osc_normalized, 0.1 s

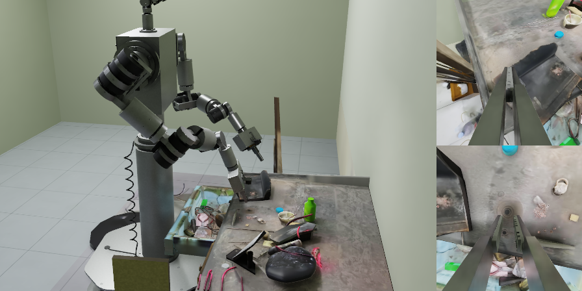R 410 -119 60, 35 10 -93, 7 -99 -8, 14. L 468 172 127, 59 -32 -74, -49 -87 0, 0. Camera 477 -1838 922, -10 93 -34, 99 10 0

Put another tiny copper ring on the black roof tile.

[-0.002, -0.110, -0.027, -0.023, 0.084, -0.130, 0.64, 0.000, 0.000, 0.000, 0.000, 0.000, 0.000, 1.00]
